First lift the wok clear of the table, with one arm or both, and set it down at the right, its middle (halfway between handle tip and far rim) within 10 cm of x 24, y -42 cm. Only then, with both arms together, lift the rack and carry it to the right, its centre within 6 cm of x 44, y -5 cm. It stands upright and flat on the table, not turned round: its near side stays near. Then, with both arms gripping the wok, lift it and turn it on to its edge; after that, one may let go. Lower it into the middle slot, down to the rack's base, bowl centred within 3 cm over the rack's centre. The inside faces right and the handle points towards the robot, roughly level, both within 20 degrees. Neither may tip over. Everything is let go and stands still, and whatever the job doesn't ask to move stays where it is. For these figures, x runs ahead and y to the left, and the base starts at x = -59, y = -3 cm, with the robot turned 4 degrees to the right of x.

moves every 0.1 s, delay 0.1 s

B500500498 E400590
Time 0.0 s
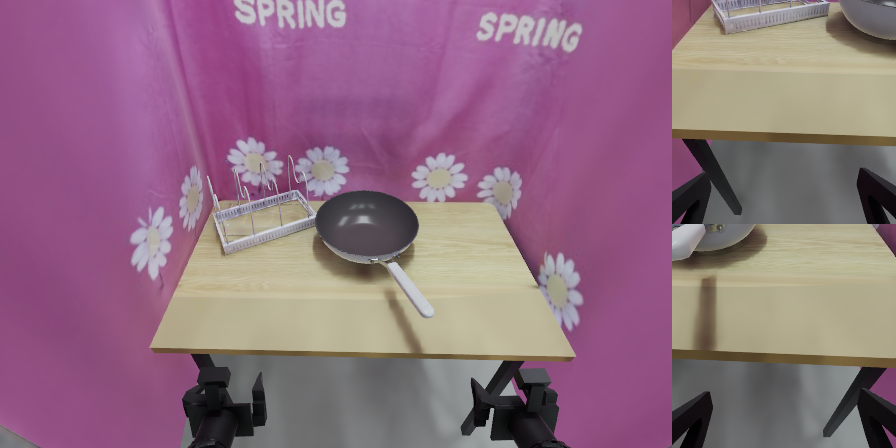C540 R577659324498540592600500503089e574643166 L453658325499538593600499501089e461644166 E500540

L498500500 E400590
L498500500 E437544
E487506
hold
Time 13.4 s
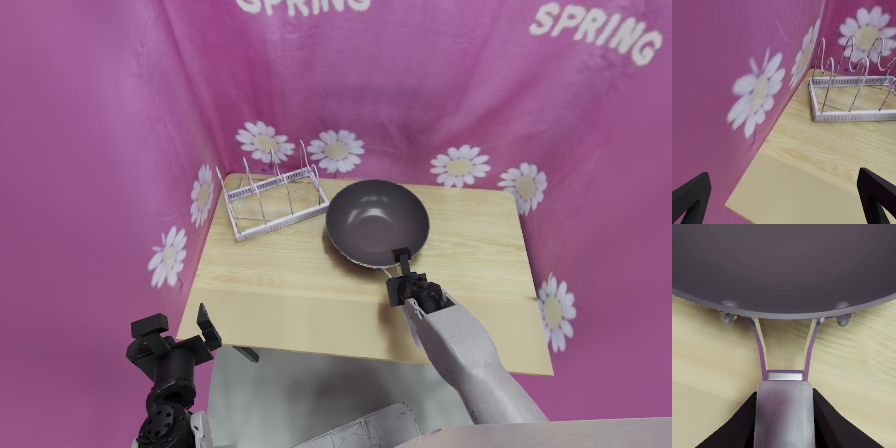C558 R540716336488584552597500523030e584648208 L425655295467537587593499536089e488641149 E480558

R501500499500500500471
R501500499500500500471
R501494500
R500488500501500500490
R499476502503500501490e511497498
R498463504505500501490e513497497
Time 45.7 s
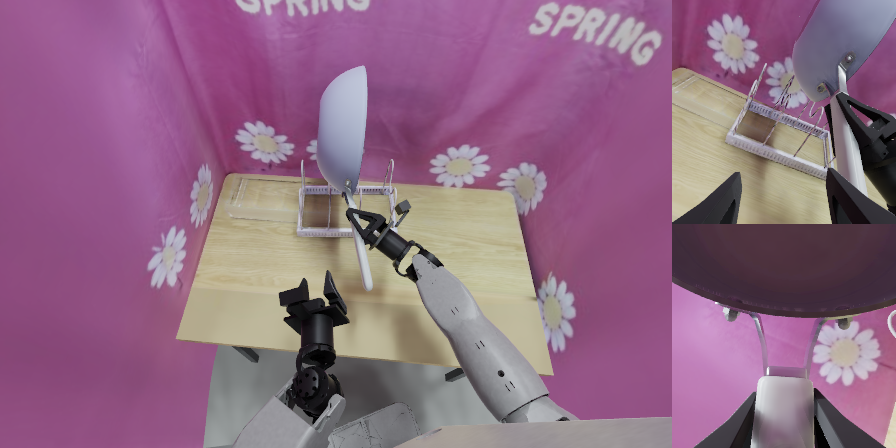C558 R505664358421475555494594533032e584651229 L489656316494521598592463513051e436642169 E480558

R512530495491501498490
R513529497491501499490
R510529498491500498490
R505530498491499498490
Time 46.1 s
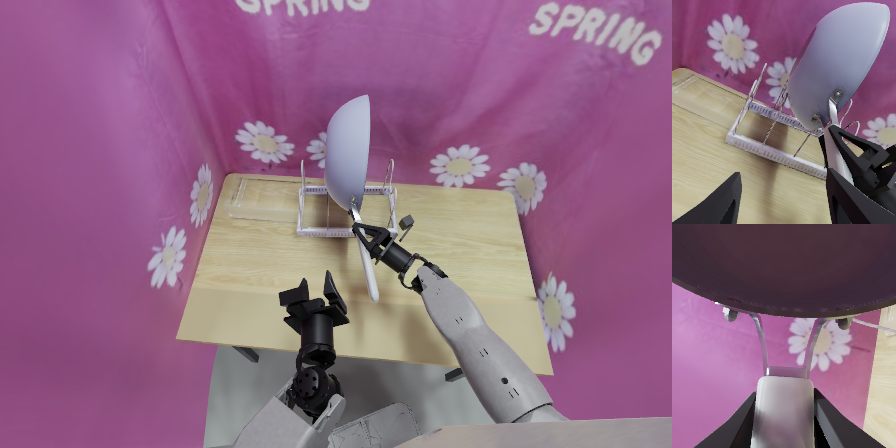C558 R510676356421484559496598521032e584651226 L489656316494521598592463513051e436642169 E480558

R501527498492499497490
R499523500493499497490
R499511501496499499490
R498506503498500500490
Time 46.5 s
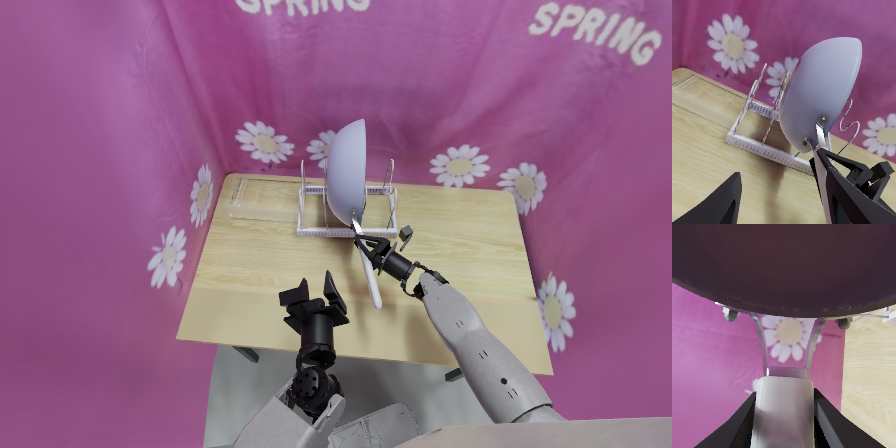C558 R511687355419494559501599511032e584651226 L489656316494521598592463513051e436642169 E480558

R498505504499500499490e492499503
R498504504
R498505502499501499490
R498506501
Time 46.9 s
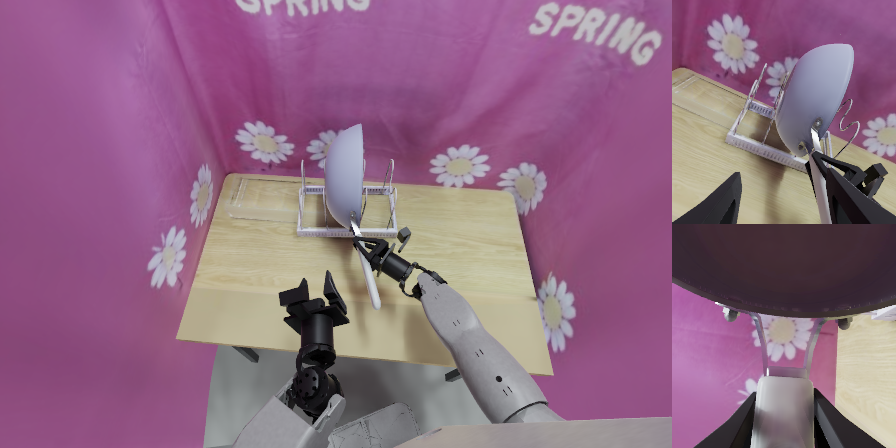C558 R510691355419497559502600508032e582651227 L489656316494521598592463513051e436642169 E480558

R498506502500500498490
R499503502
R499503502
R498506501500500498490
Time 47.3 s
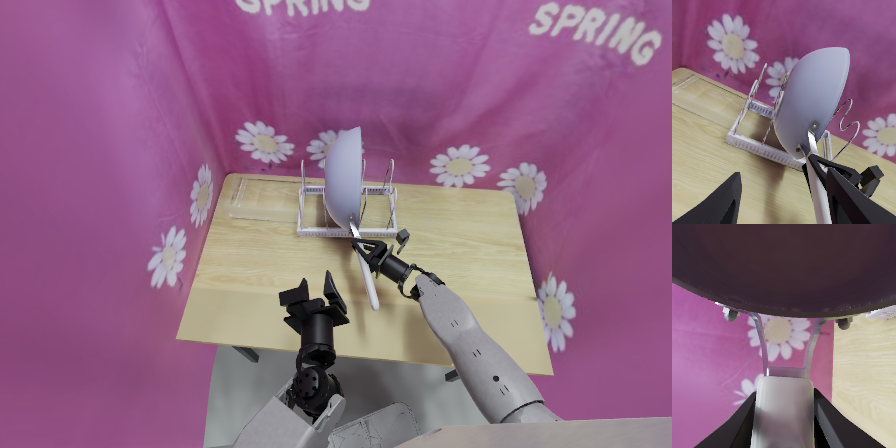C558 R510693355419498559503600507032e582651227 L489656316494521598592463513051e436642169 E480558

R498506501
R498505501
R498506500
R498506500
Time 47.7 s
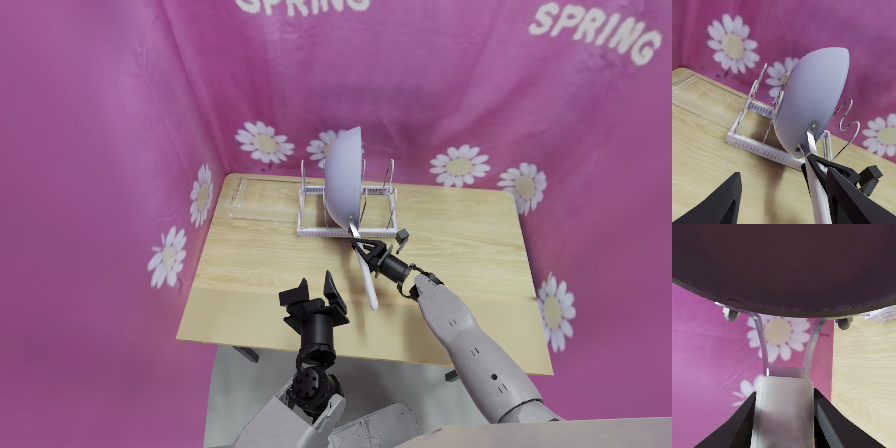C558 R510694356420498559503600508032e581651228 L489656316494521598592463513051e436642169 E480558

R498505499
R498505499
R498505499
R499505499
R499504499
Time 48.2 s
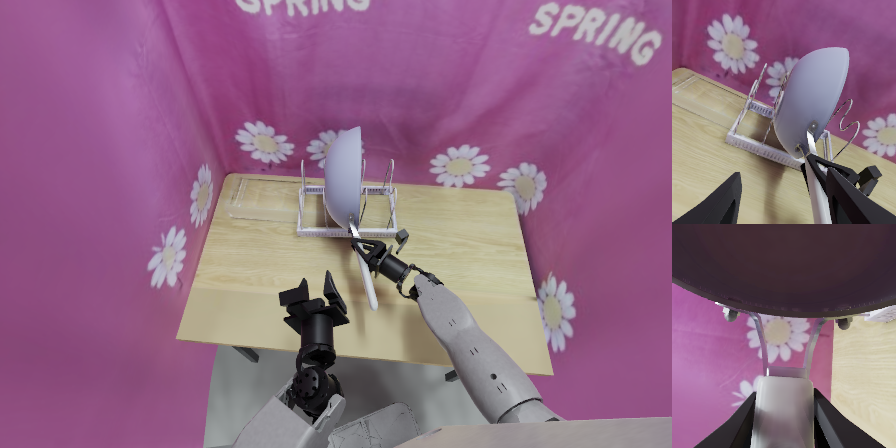C558 R509694356420497559503600509032e581651229 L489656316494521598592463513051e436642169 E480558

R499504499
R500503499
R500503499
R500503499
R500503499
R500502499
R500502499
R500502499
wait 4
R500501499499500499529
R500501499499500499529
R500502499499500499526
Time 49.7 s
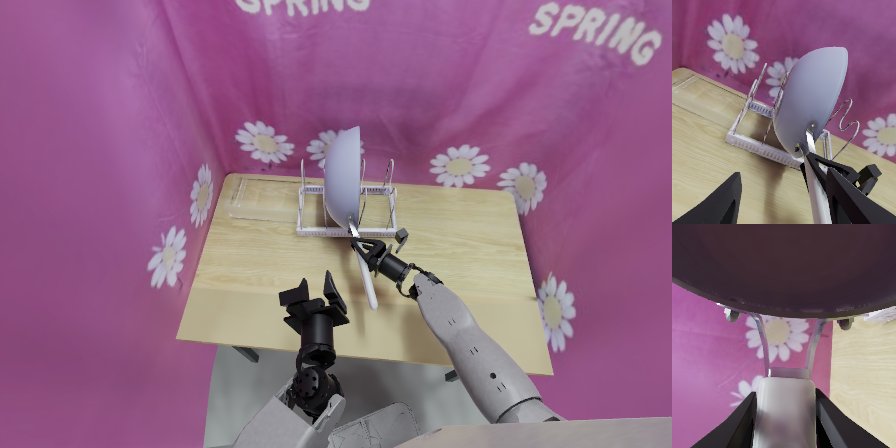C558 R509694356419498559504600509034e581651229 L489656316494521598592463513051e436642169 E480558

R502511496498500498506
R502512495497500498500
R502510495498500498500
R501508495
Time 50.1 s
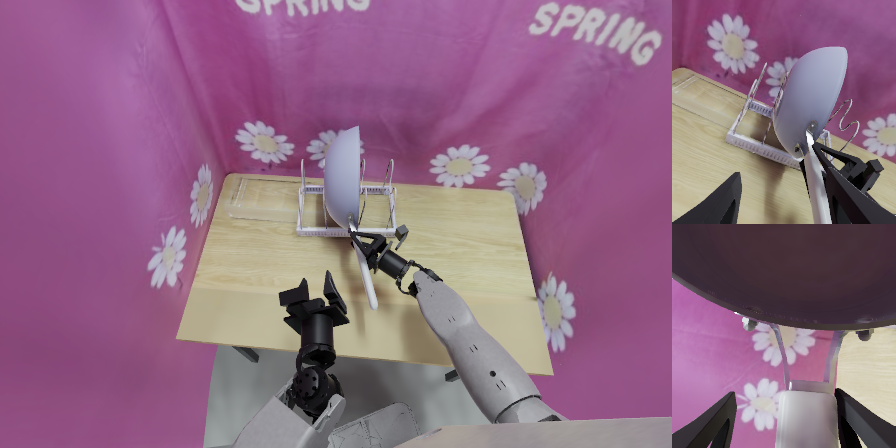C558 R509691358420495560503599511059e581651229 L489656316494521598592463513051e436642169 E480558

R506506493
R509503491
R520503483
R529503477
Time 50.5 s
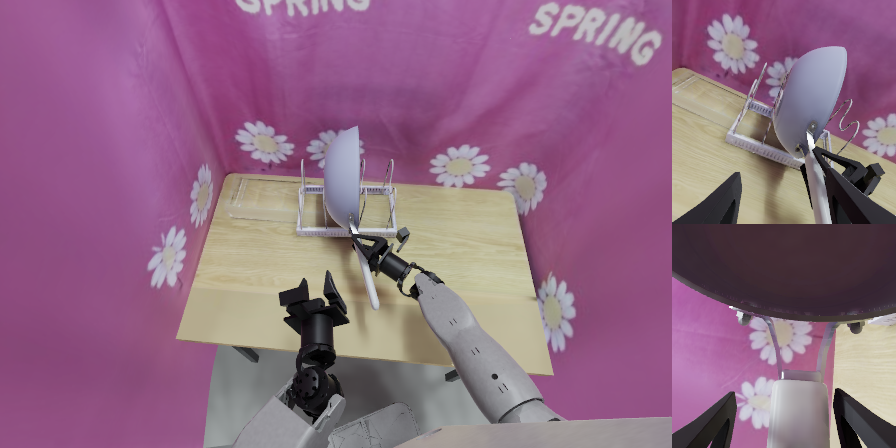C558 R510692356420497560503599510059e581651228 L489656316494521598592463513051e436642169 E480558

R535504473
R536505472
R526503479
R517501486
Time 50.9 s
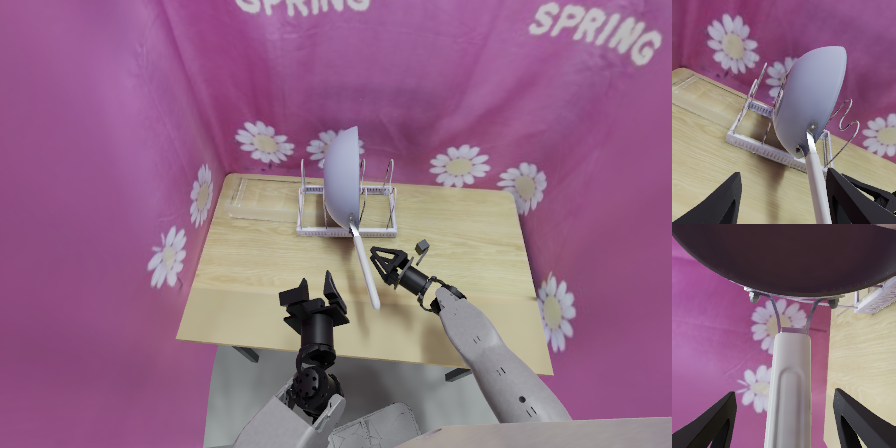C558 R523694346420497560504599510059e590649219 L489656316494521598592463513051e436642169 E480558

R507500493
R502496499
R501498501
R501498500
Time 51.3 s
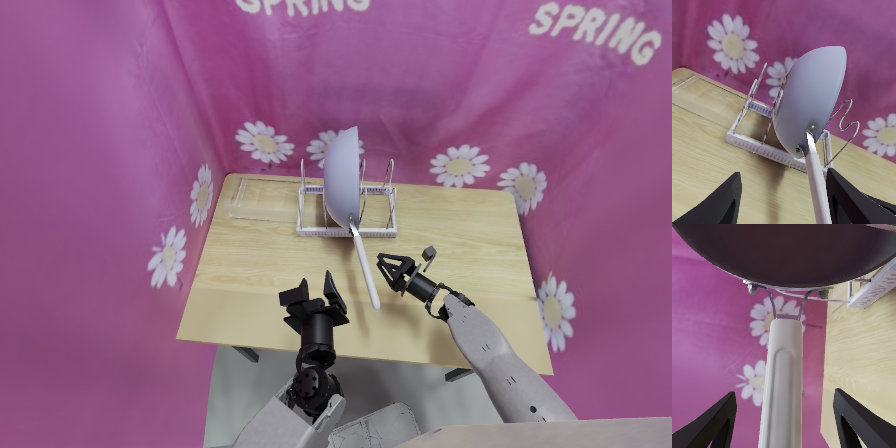C558 R526694344420498560504599509059e593649216 L489656316494521598592463513051e436642169 E480558

hold
hold
hold
hold
hold
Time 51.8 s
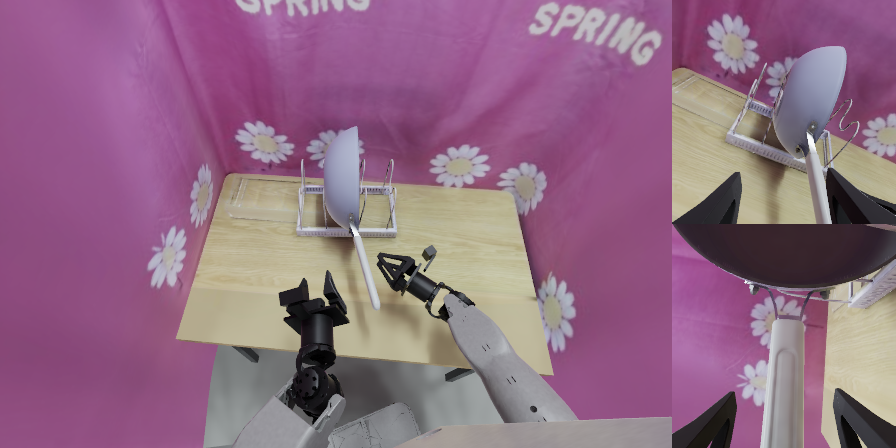C558 R526694344420498560504599509059e593649216 L489656316494521598592463513051e436642169 E480558

hold
hold
hold
hold
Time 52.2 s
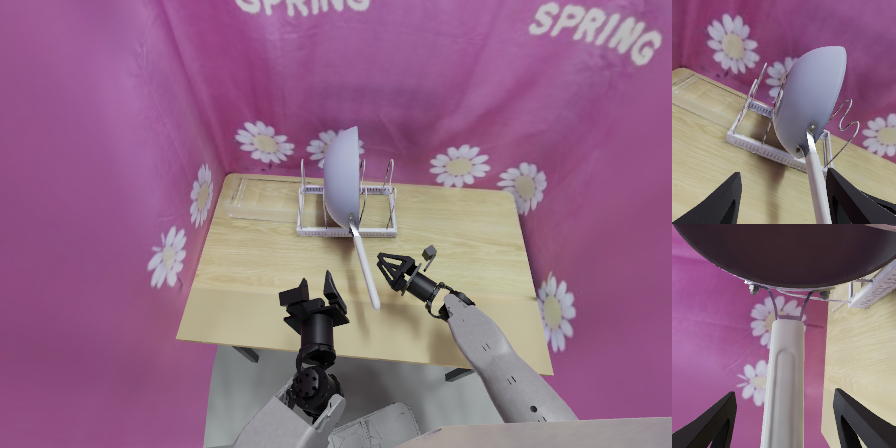C558 R526694344420498560504599509059e593649216 L489656316494521598592463513051e436642169 E480558

hold
hold
hold
hold
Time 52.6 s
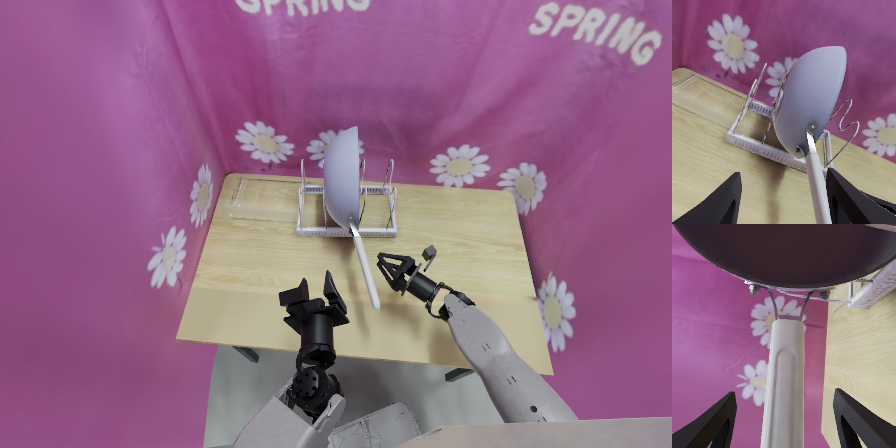C558 R526694344420498560504599509059e593649216 L489656316494521598592463513051e436642169 E480558

done
